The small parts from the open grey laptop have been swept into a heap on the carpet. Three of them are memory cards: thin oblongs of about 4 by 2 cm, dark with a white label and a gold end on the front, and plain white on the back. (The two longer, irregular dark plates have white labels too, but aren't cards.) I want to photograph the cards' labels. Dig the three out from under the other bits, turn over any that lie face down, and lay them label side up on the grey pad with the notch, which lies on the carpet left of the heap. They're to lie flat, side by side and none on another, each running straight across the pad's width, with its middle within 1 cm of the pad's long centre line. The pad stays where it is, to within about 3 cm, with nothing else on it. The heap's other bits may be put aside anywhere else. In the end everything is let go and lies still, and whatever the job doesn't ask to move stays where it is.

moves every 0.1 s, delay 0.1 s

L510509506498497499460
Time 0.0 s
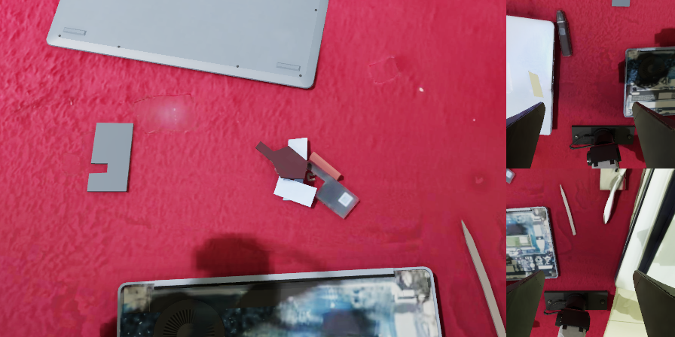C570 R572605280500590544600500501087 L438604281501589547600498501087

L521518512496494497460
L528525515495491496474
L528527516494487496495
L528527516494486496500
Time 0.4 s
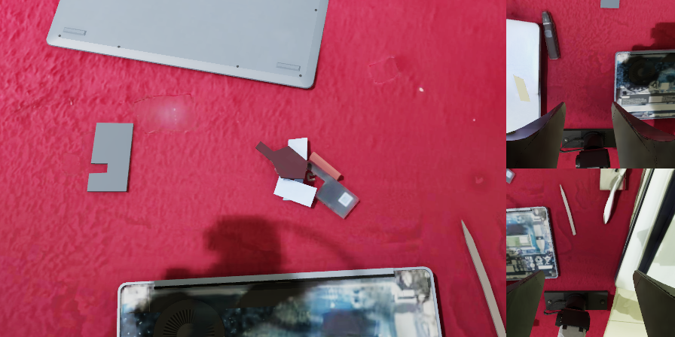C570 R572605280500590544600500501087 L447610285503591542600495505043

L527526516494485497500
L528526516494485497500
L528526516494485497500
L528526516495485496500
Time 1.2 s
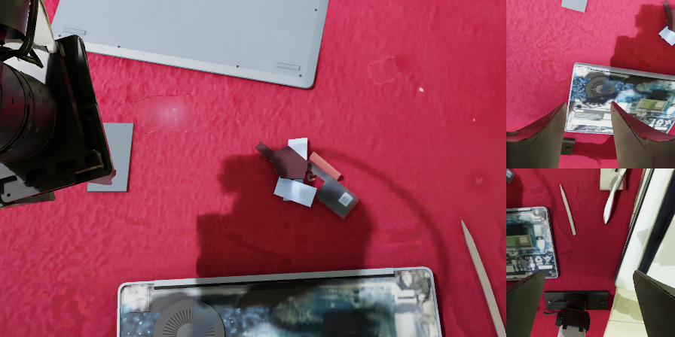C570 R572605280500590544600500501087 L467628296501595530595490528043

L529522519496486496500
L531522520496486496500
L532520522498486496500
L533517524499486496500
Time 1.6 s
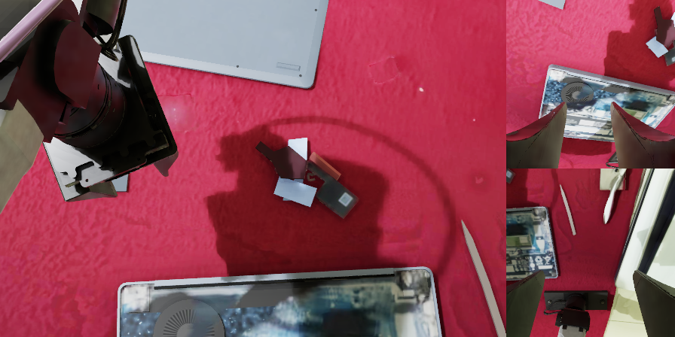C570 R572605280500590544600500501087 L476639300501598522591490540043

L532516524499487496500
L533518524498487496500
L533520523498487495500
L534520522498487495500
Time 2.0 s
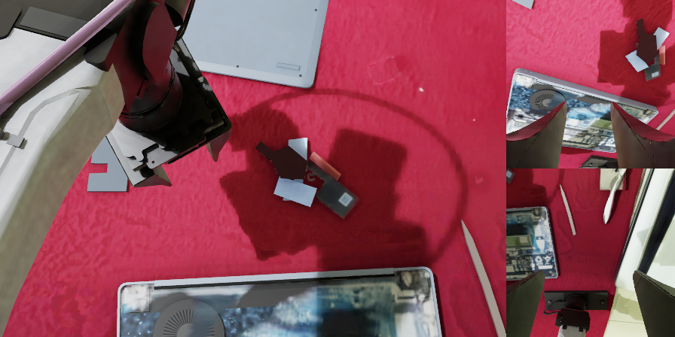C570 R572605280500590544600500501087 L486647306501599517586490550043

L536519522497487494500
L537519522497487494500
L537520520497488493500
L534520517497489494500
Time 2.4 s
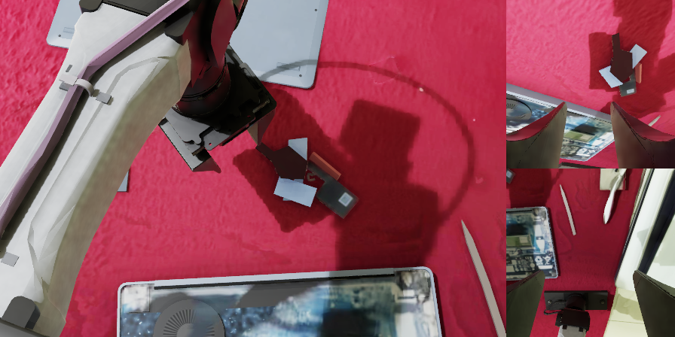C570 R572605280500590544600500501087 L496656313503599513579490561043

L530517513497491495500
L526513511497492496500
L522509509498494496500
L517508506499496497500
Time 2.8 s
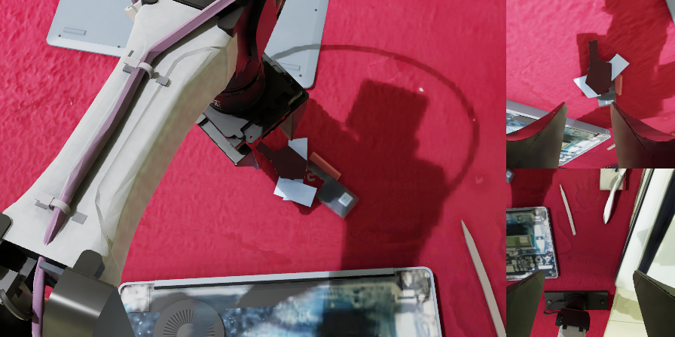C570 R572605280500590544600500501087 L503663316505599509574490567043

L512507503499498498500
L510507501
L510507501
L510507501499500498500
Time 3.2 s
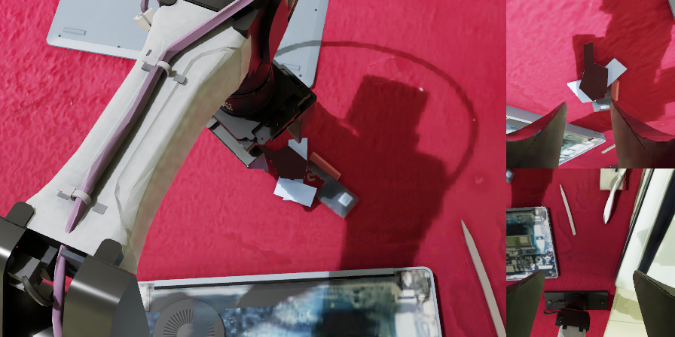C570 R572605280500590544600500501087 L504665316505600509573491568043

L509510498
L508512498
L507509498
L506508497
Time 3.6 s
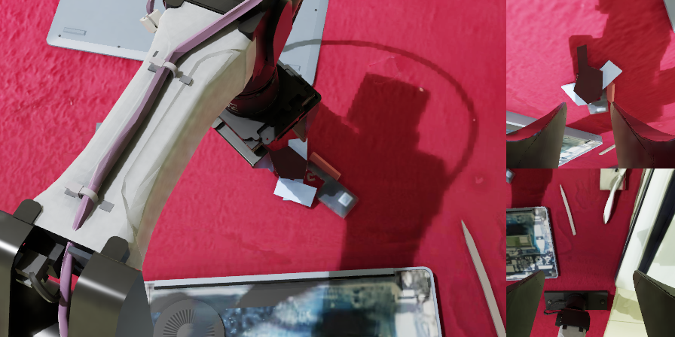C570 R572605280500590544600500501087 L505667317506599509573490568043

L505507497
L505506497
L505506497
L505506497
L505505497
L505505497
L505505497
L505505497
L505505497
L504505498
L502505499
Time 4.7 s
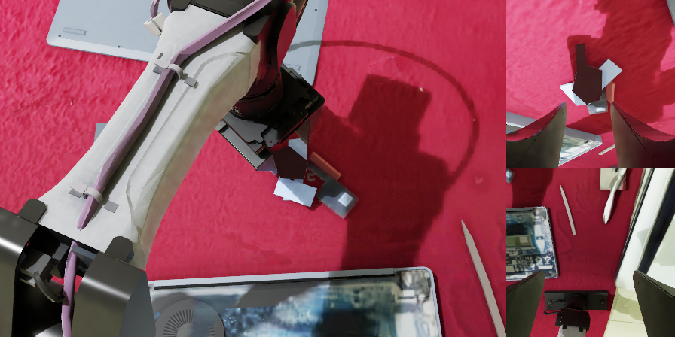C570 R572605280500590544600500501087 L507667316506600508573490568043

L501503500
hold
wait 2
L501503500
L501506500
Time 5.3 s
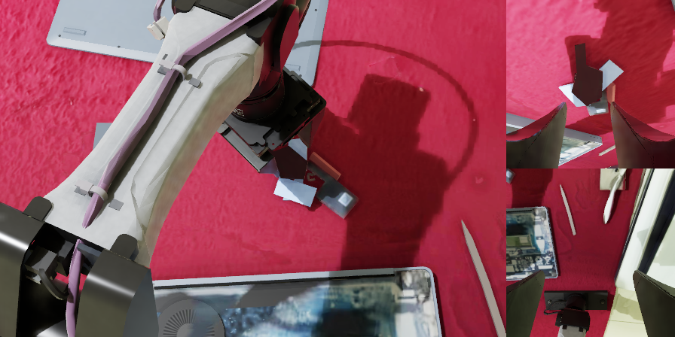C570 R572605280500590544600500501087 L507668316506600507572491568043

L501508498499500501500
L500509497
L501510498
L500510498
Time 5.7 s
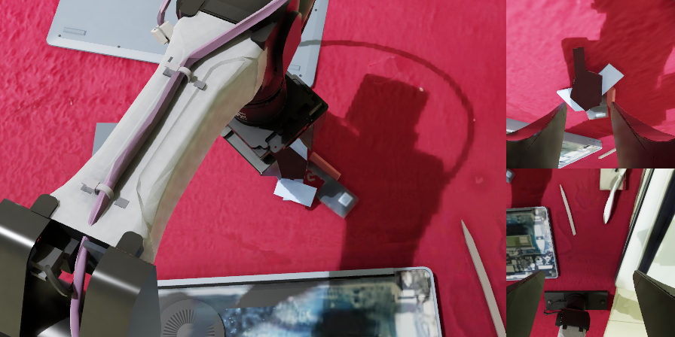C570 R572605280500590544600500501087 L507671316506600507573491568043

L500510498
L500509498
L500508498
L500506498
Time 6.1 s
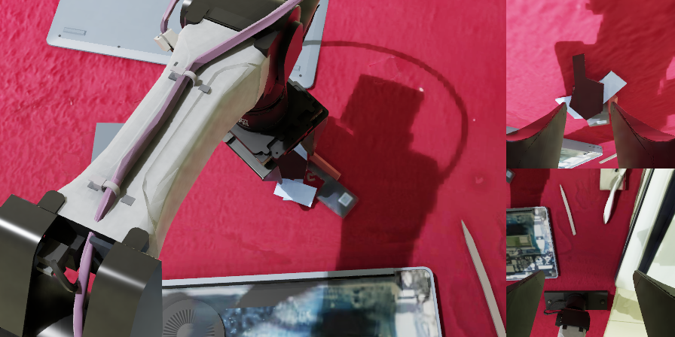C570 R572605280500590544600500501087 L508674315506600507573491568043

L500503498
hold
hold
hold
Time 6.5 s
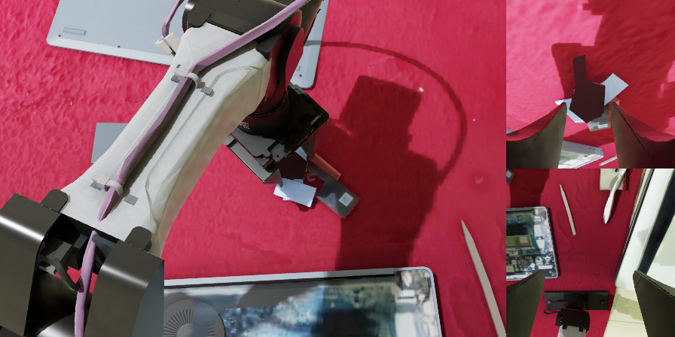C570 R572605280500590544600500501087 L508674315506600506573491568043

L499501499499500500477
L499501499499500500477
L499501500500500500487
L499501500500500500488
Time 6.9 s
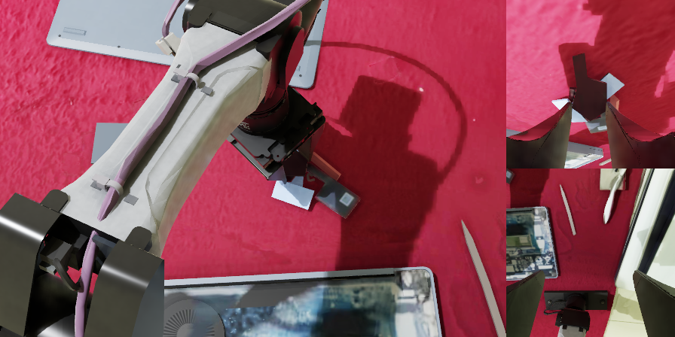C570 R572605280500590544600500501087 L508674315506600506572491568033

L499501499500500500488
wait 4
L500489501502500499490
L500476504505500498490
L493474504508500500490
L485471504510500502490
L471474502512500507490
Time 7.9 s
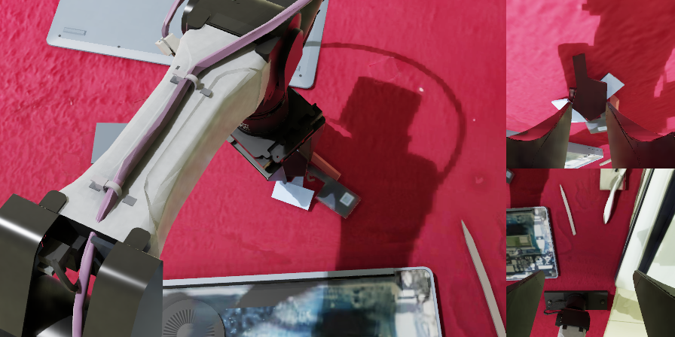C570 R572605280500590544600500501087 L507674314506600508572490568033

L459477503514500511490
L454480504513500513490
L448484505513500515490
L444487506513500517490
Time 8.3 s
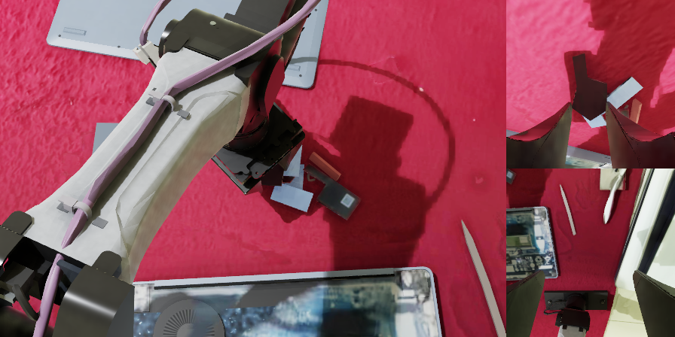C570 R572605280500590544600500501087 L498674313497599516573492568033

L453486505511500515490
L464492504506501512490
L473500504503501509490
L479499503502501507490
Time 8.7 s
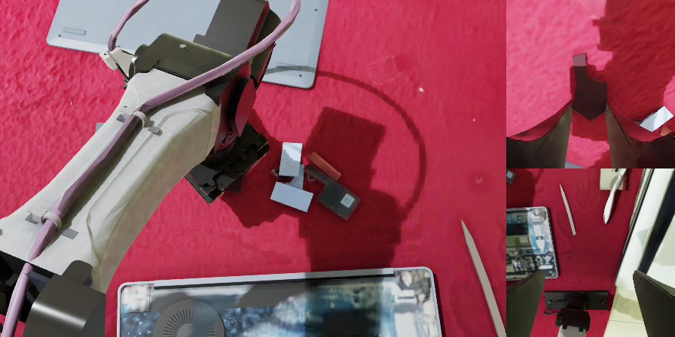C570 R572605280500590544600500501087 L490676312487597520574496567033

L480499503502500507490
L480499503502500507514
L480499503502500507513
L479499502502500507510
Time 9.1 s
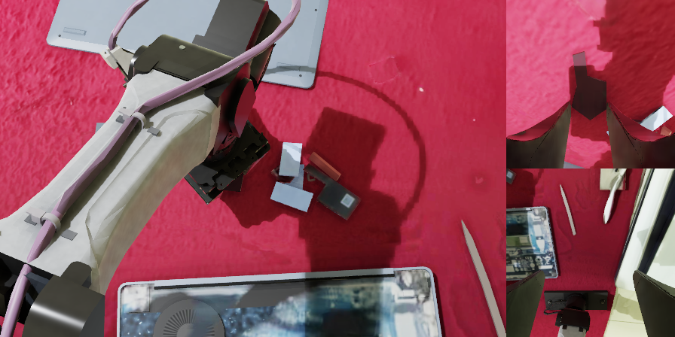C570 R572605280500590544600500501087 L490676313488597522575495566044

L479499500500500507500
L479499500500500507500
L479499500500500507500
L480499500500500507500
L480499500500500507500
L480499501500500507500
L480499501501500507500
L481486504504500505500
L481474505507500504500
L480467507509499501500
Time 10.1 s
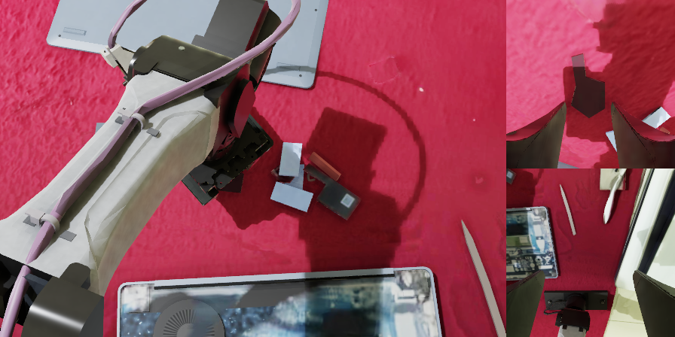C570 R572605280500590544600500501087 L489676312486597522575496566045

L481460510510498497500
L480456512512497490500
L480457510512496484500
R490510505499495498460 L481461506510497482500
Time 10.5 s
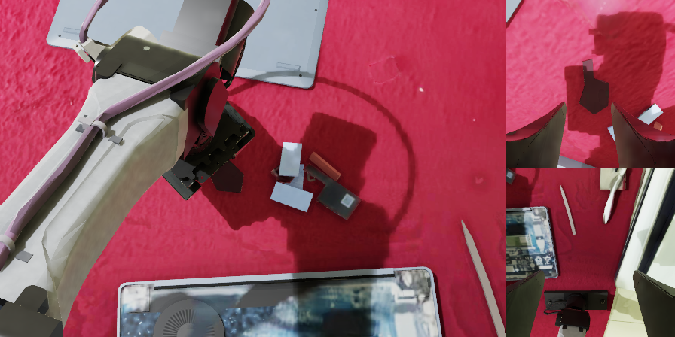C570 R572605280500590544600500501087 L484669314493595529571485569045

R480519511497490496460 L484465504509498482500
R475523513496487494465 L489469503508500483500
R475524513497487493486 L490470502508500483500
R476527514496487492492 L489469502508500483500
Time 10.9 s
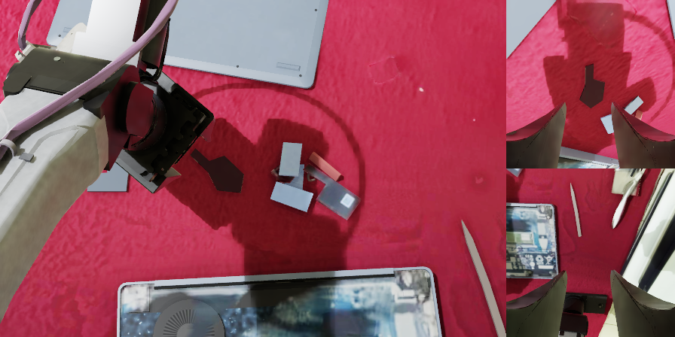C570 R564611283497591541599497514035 L480665316507594534563469571045

R477527513496487492500 L489468502508500484500
R477527514496486491500 L489467503509501484500
R476527515496485491500 L489467503510501483500
R477526514496486491500 L489468502510501484500
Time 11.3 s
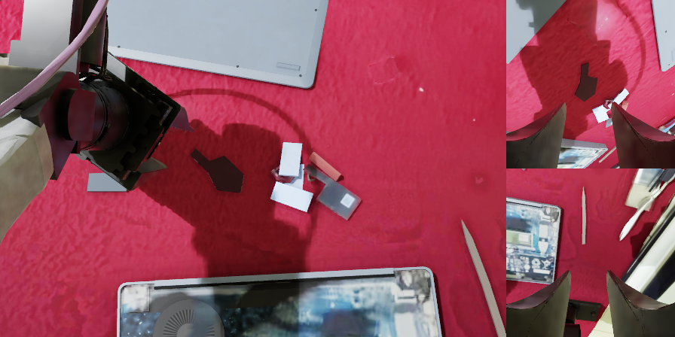C570 R554621288497593536595492530035 L476661317521590539554456572045

R477527515496486491500 L489468502510501483500
R477528515497485491500 L490468502511501483500
R478527515497485491500 L490468501510501484500
R477526515497485491500 L490468500510501483500
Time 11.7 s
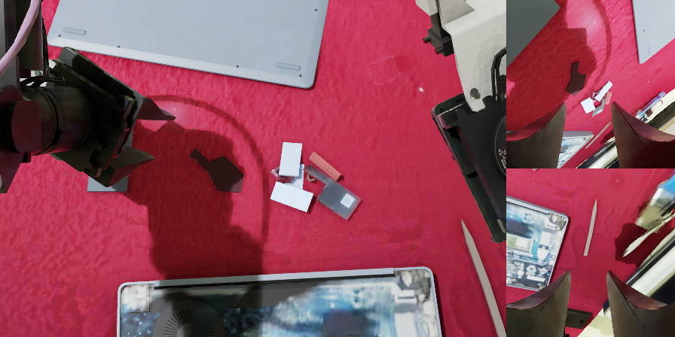C570 R545630292499595531588487545035 L472658317535583544544444570045

R474524518498485491500 L490467502511501483500
R475522518499485492500 L490468501511501483500
R475522518498485492500 L490470500509500483500
R475521519499484492500 L490473500509500482500
